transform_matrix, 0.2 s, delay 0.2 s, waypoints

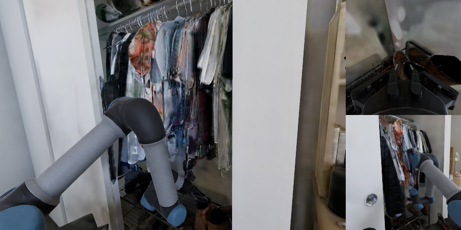R 653 -115 -74, 56 -50 -66, -67 -74 -1, 32. Camera -26 -464 496, 79 59 -18, 59 -81 -6
matrix: 0.484 -0.670 0.563 0.653 -0.443 -0.742 -0.503 -0.115 0.755 -0.006 -0.656 -0.074; gripper: 0.032

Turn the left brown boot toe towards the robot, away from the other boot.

matrix: 0.484 -0.669 0.564 0.656 -0.443 -0.743 -0.502 -0.118 0.755 -0.007 -0.656 -0.081
